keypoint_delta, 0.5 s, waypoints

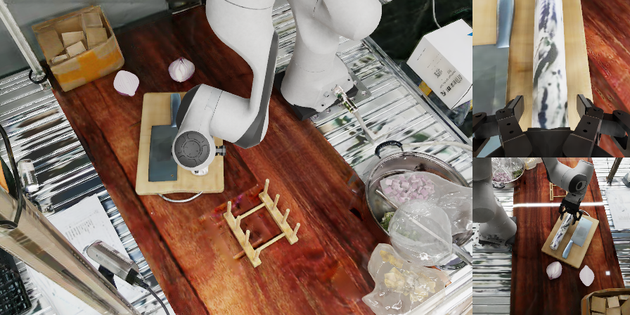R -76 950 542, -2 87 49, 100 1 2, 66. Camera 1000, 2 88 48, 100 -2 0

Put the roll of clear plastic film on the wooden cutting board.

R500412473484499500518499502
